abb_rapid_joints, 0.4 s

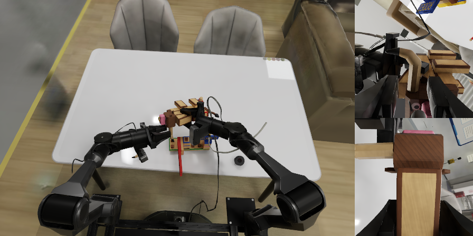R joints 29 84 -58 -87 -31 15, 320 16 256, 46 82 -33, 54 3 84, 31. L joints -4 76 -38 87 -59 85, 256 81 248, 39 -90 -19, 76 43 -49, 29. Camera -101 13 960, 51 4 -86, 7 -100 0
T_ROB_R: MoveAbsJ [29.3,84.4,-58.2,-86.7,-31.4,15.3], vmax, fine, tool0;
T_ROB_R: g_MoveTo 31.2;
T_ROB_L: MoveAbsJ [-3.7,76.0,-38.5,87.4,-59.0,84.9], vmax, fine, tool0;
T_ROB_L: g_MoveTo 28.9;

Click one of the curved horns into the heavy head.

T_ROB_R: g_MoveTo 0.0;
T_ROB_L: MoveAbsJ [13.1,65.6,-35.3,96.4,-65.7,77.5], vmax, fine, tool0;
T_ROB_L: g_MoveTo 29.8;
